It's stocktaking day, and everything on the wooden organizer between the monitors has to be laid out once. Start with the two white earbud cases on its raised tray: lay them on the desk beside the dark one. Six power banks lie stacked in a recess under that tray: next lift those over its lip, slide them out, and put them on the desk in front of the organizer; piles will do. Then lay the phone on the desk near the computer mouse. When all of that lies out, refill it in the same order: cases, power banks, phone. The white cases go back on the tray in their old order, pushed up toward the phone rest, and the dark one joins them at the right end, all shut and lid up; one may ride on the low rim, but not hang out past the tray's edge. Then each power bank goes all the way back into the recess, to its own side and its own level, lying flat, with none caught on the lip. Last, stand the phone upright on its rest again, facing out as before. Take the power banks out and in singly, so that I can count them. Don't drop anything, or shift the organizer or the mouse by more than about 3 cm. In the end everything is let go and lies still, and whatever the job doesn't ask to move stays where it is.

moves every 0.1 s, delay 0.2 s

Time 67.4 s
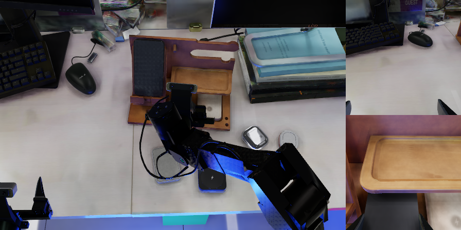C561 R511700373506550586600500493054 L423682314497525597600504502088

hold
R500499489
R499499477500501501490
R497501464
R497504456
R497504450
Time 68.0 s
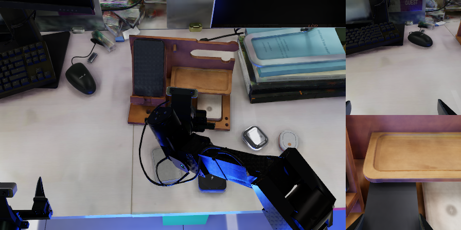C561 R510699366506550587600501493054 L423682314497525597600504502088

R497504448499501499490
R492505447499495499490
R489508446500490499490
R486508452500486499490
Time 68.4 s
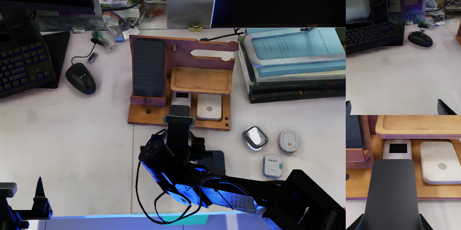C561 R508700345503550586600501496054 L423682314497525597600504502088

R485506458500485499490
R488507471500488499490
R491510480499491499490
R496515490499495499490
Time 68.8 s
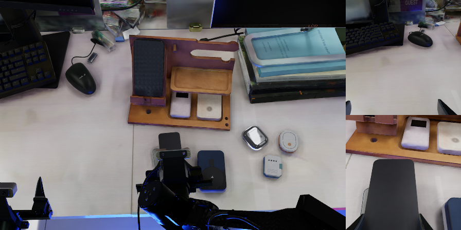C561 R503701329488550586599500513054 L423682314497525597600504502088

R499518495
R500515498
R500510498
R499506499499499499515
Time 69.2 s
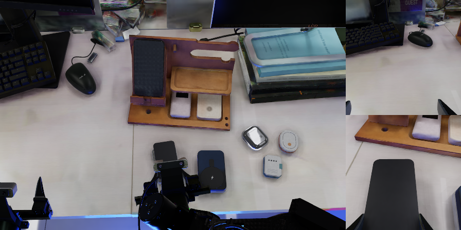C561 R502705327486550586599500516054 L423682314497525597600504502088

R500507498498499498515
R501507498498499498512
R502508497498499498500
R502508498498499498500
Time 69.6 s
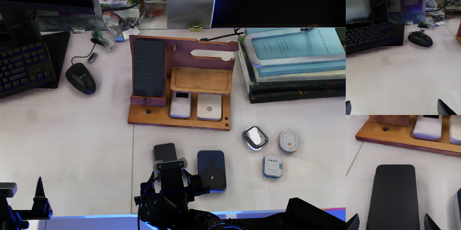C561 R502705327485549586599501516068 L423682314497525597600504502088

R501505498
R500503499
R499501500
R498499500500499501500
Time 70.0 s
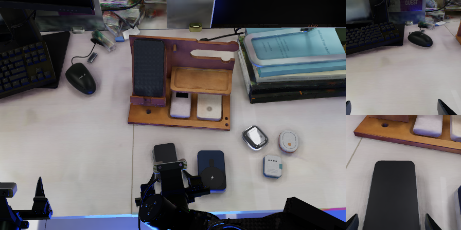C561 R502706326485550585599500517068 L423682314497525597600504502088

R498498500
R499498501
R499498501
R499498501
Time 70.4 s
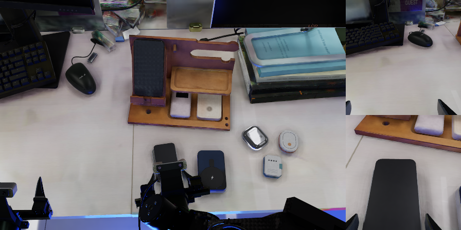C561 R502706326485551585598500518068 L423682314497525597600504502088

R499497501
R499498501
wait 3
R500488501
R501478502
R507480510500502500500
R515490516499503498500
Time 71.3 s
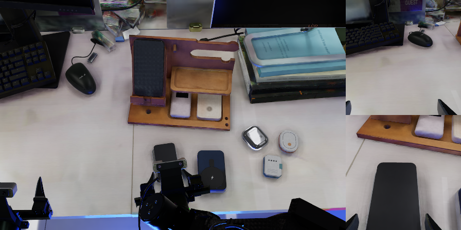C561 R502701327484550585598502518068 L423682314497525597600504502088

R527495528499506498500
R533495538499508499500
R537497544500509499500
R537500545500509500500
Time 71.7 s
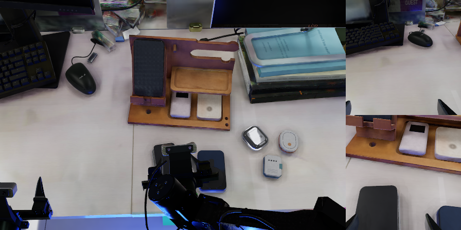C561 R511698338491551586600501509068 L423682314497525597600504502088

R535505544500508500513
R533508542500507500513
R524507532500505500507
R516505524500504500500
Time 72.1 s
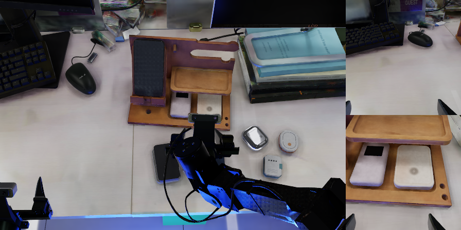C561 R526699355503550586600501496080 L423682314497525597600504502088

R506503512
R502502504
R498501500
R499502500
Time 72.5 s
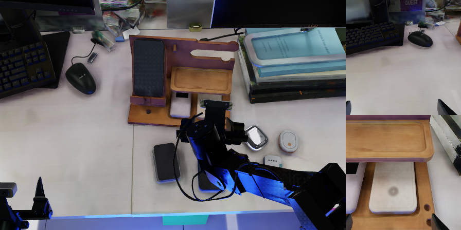C561 R530700361506550586600501493080 L423682314497525597600504502088

hold
R499502500
hold
hold
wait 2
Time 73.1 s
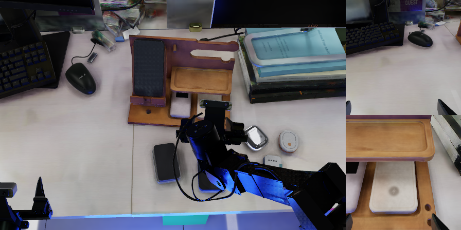C561 R530700361506550586600501493080 L423682314497525597600504502088

R500509507500499500496
R500517514
R502516517
R503509518
R501504518
R502503516
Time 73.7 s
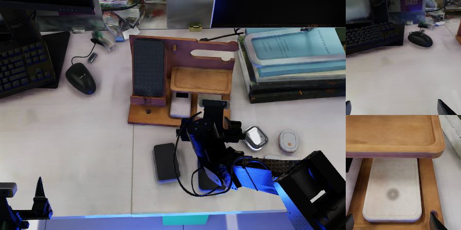C561 R530706367505551586600501494077 L423682314497525597600504502088

R502501510
R501500505
R500500502500500500468
R501500501500500500468
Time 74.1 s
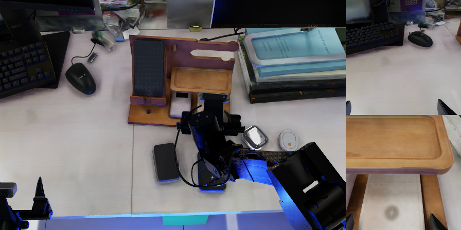C561 R530707371505551586600501494077 L423682314497525597600504502088

R501500501500500500480
R501499501500500500480
R501499501500500500480
R501495501
R501489501
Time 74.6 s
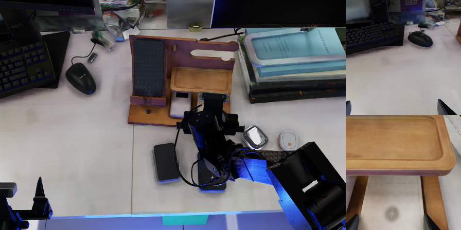C561 R530707371505551586600501494066 L423682314497525597600504502088

R501487500
R501486501
R501489502
R501491502
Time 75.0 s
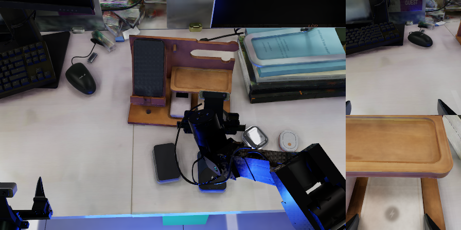C561 R530706371505552585600500494066 L423682314497525597600504502088

R500492502
R500492502
R500492502503501501490
R500492502503501501490
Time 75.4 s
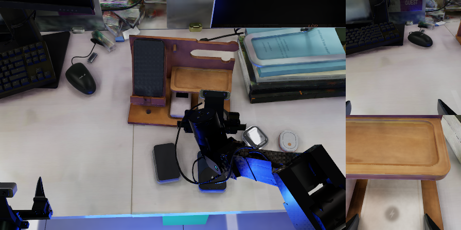C561 R531706371505552585600500494066 L423682314497525597600504502088

R500494502
R500496501
R501498500
R500498500
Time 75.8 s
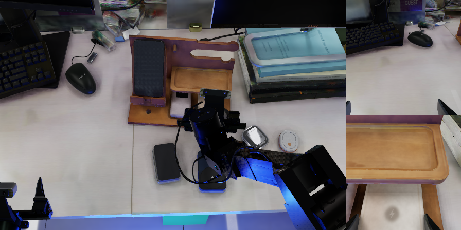C561 R530704371505551586600501494066 L423682314497525597600504502088

hold
hold
hold
hold
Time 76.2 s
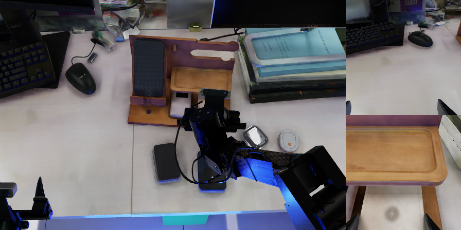C561 R530704371505550586600501494066 L423682314497525597600504502088

R500497489500501500490
R499493477
R497490465
R498491457
R498495450
R498497446
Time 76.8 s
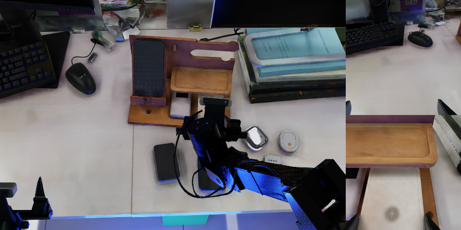C561 R529699359505549587600501494066 L423682314497525597600504502088

R500500443498500499490
R503502443498498498490
R505504447498497498490
R506505452499497498490
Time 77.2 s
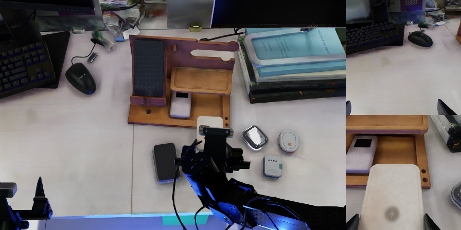C561 R528697337502549587600502497066 L423682314497525597600504502088

R506507466
R506509477499500498490
R506513488
R505517495499501497490
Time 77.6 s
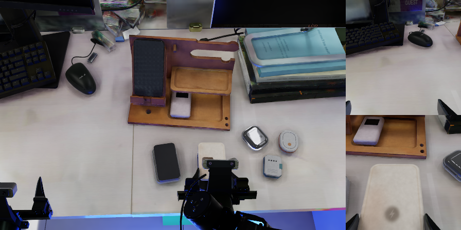C561 R529698323498550587600502502066 L423682314497525597600504502088

R504512499499501497490
R503505500
R503502500500501498515
R503503500500501498515
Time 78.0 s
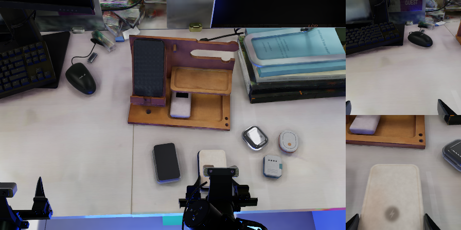C561 R530701322498550586600501502066 L423682314497525597600504502088

R503503500500501498511
R503505498
R502505498
R502504498
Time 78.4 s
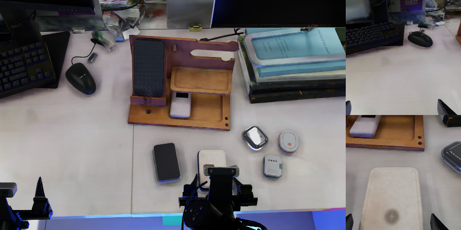C561 R530701322499549587600501501079 L423682314497525597600504502088

R500502499499499499500
R498500500499499501500
R498500500
R498500500
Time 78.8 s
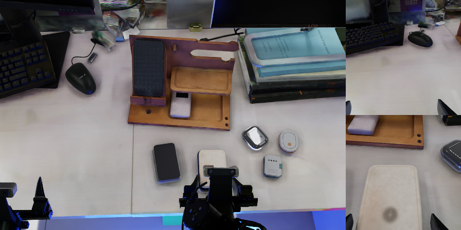C561 R530702322499550587600500501079 L423682314497525597600504502088

R498500500
R498500500
R498500500
hold
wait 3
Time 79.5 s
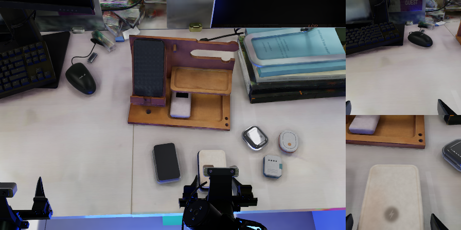C561 R530702322499551586600500502079 L423682314497525597600504502088

hold
R499490500
R499481501
R496483507
R495492512
R489497524
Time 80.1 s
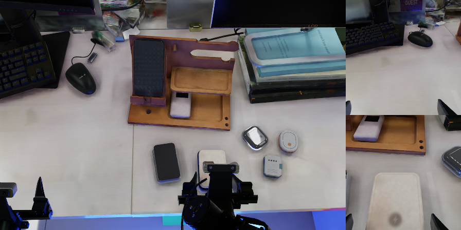C561 R528696323498550587600502501079 L423682314497525597600504502088

R483498534499500499500
R478499543501501500500
R478500546501502500500
R479504547501503500490
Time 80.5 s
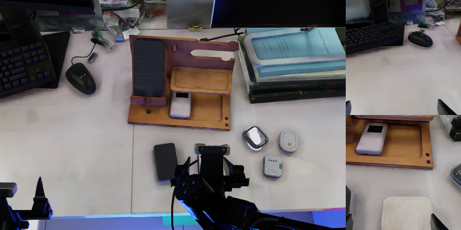C561 R523695335500551586600500499079 L423682314497525597600504502088

R479505547501503501490
R480509544501502501494
R481510541501502501500
R485508531
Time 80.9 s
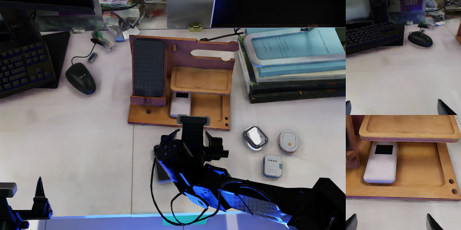C561 R515698353504551586600501495070 L423682314497525597600504502088

R489506522
R494502511
R497501504
R498500501
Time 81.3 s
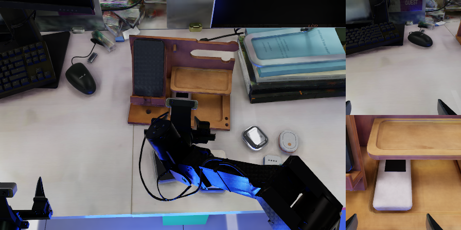C561 R510701363505551586600501494070 L423682314497525597600504502088

hold
hold
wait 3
R499508507
R500517514
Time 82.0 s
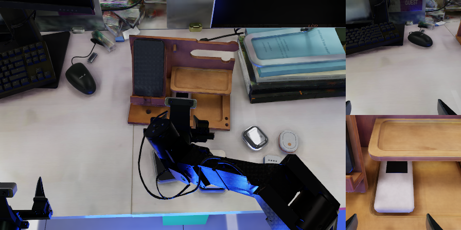C561 R510700363505550586600501494070 L423682314497525597600504502088

R502517517
R503511517
R501504517
R501503516
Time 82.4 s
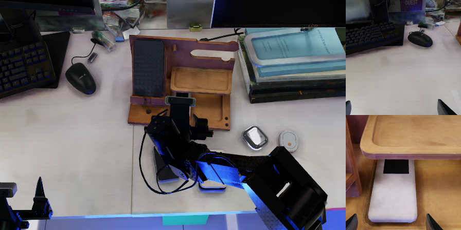C561 R510706369505551586600501494070 L423682314497525597600504502088

R501502510
R501501504
R500500501500501500464
R500500501500501500464
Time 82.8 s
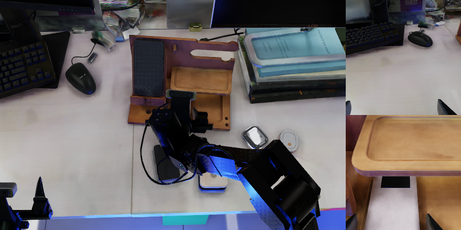C561 R510707373505550586600501494070 L423682314497525597600504502088

R501500500500501500478
R501501500500500500480
R501501500500500500480
R501500500500500500480
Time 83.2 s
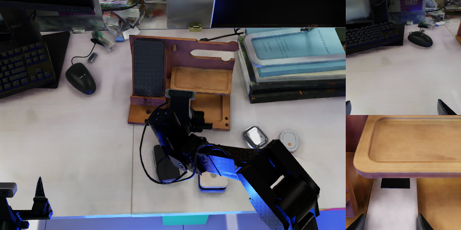C561 R510707373505550586600501494055 L423682314497525597600504502088

R501495500
R501490500
R502488499
R502486500500501500490
R500487502
R500488503503502501490
R499489503503501502490
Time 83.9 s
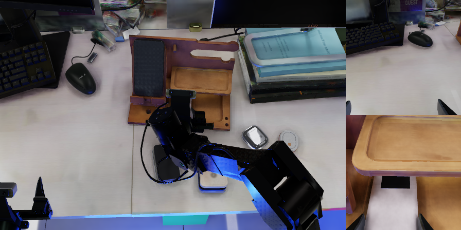C561 R511707372506553585600499494055 L423682314497525597600504502088

R499488504503501502490
R499488503504501502490
R499489503503501502490
R500490503503501501490
R500493502
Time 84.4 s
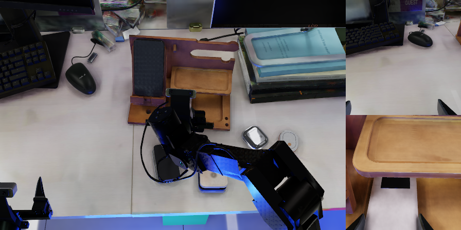C561 R511705372505552585600500494055 L423682314497525597600504502088

R500495502
R500496502
R500498501
hold
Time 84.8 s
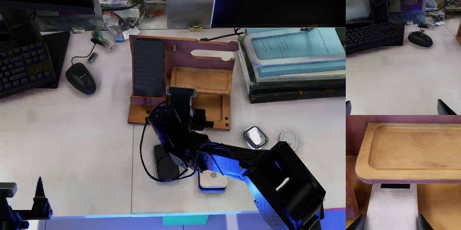C561 R511704373506551586600500493055 L423682314497525597600504502088

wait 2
R499497489500501500490
R499494478501502501490
R498494463
R498496456
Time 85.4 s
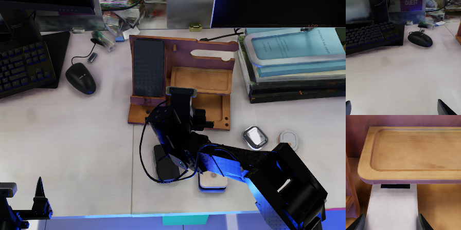C561 R510702369506549587600501492055 L423682314497525597600504502088

R497497450498501499490
R498497447
R495500445498495498490
R492503446499490498490
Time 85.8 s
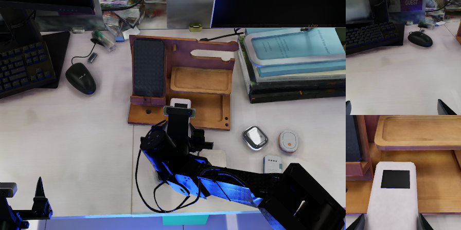C561 R508698351505549587600502493055 L423682314497525597600504502088

R488504451499486498490
R485504457499485498490
R489506470499488498490
R492511479499491498490
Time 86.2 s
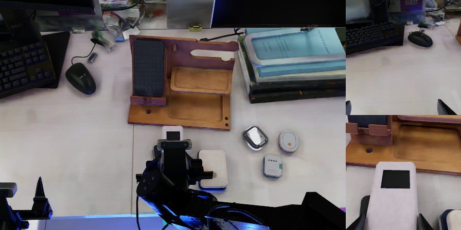C561 R504697332491549586600501510055 L423682314497525597600504502088

R498516489499495498490
R499520495498497498490
R500516498498499498490
R501512498498499498490
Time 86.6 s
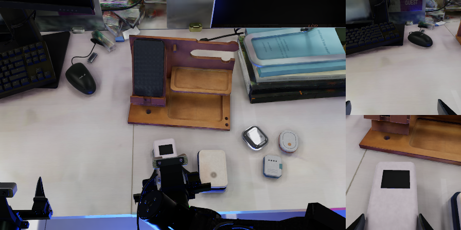C561 R502700327485549586599501517055 L423682314497525597600504502088

R502508498498499498515
R502508498498499498515
R502508498498499498512
R503510498498499497500
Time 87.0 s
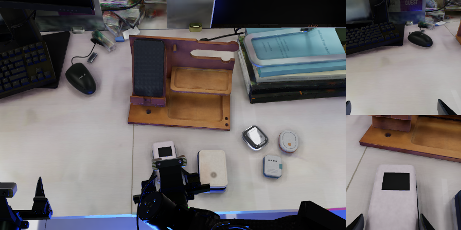C561 R501700327484549586599502517067 L423682314497525597600504502088

R503510497498499497500
R502508498498499497500
R501504499
R499502499499500500500
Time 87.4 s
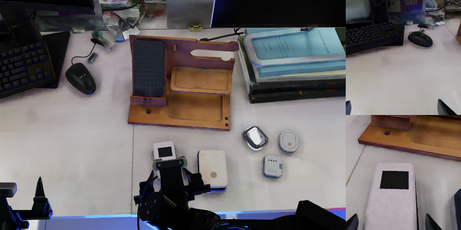C561 R502702326485549586599500517069 L423682314497525597600504502088

R498499500
R498499500
hold
hold
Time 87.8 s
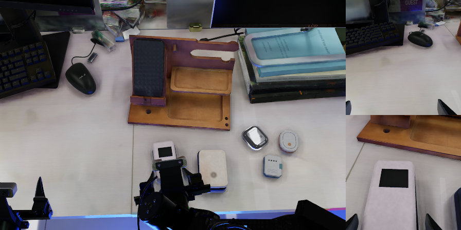C561 R502702326485550585598499517069 L423682314497525597600504502088

hold
R499489499 L508500508
R500478499500500501500 L517500516500499499500
R511478499500501502500 L527496527502498498500
R521485498499503501500 L532493535504498498500
R538492497497505500500 L537488540506498497500
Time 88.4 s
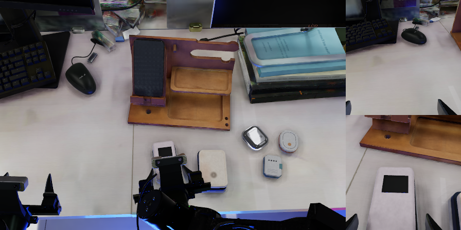C561 R503696326485550585599501517069 L430685319499530595600505499088

R549492496497507500500 L539483541508498496500
R556495496497508500500 L540485540507499496500
R558498495497508499500 L541488540505500496500
R559502495497508499500 L542491539504500497500
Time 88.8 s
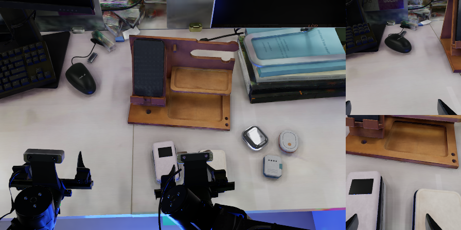C561 R520692326492552585600502508069 L446684334500528596600505498088

R559504495497507499500 L542492539504501497500
R558509495497507499490 L542494538503501498500
R556512495497507498490 L543494538502502498500
R553515495497506498494 L543495538
